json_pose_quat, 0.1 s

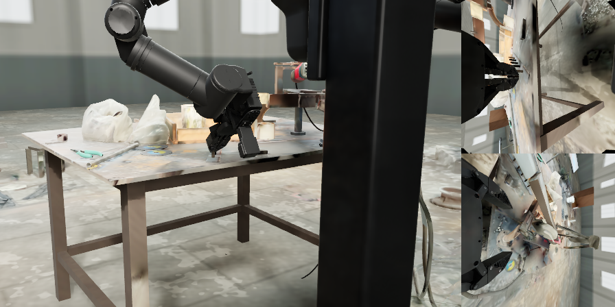R 274 -320 243, 79 24 -56, 30 -95 1, 108. L 215 197 45, 78 6 -62, -8 100 0, 9. Camera -980 663 277, 90 -39 -19, -40 -92 0
{"right": {"position": [0.274, -0.320, 0.243], "rotation": [0.069, -0.872, -0.134, -0.467], "gripper": 0.108}, "left": {"position": [0.215, 0.197, 0.045], "rotation": [0.434, -0.038, 0.900, 0.016], "gripper": 0.009}}

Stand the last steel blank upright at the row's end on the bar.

{"left": {"position": [0.208, 0.198, 0.030], "rotation": [0.438, -0.035, 0.898, 0.017], "gripper": 0.000}}
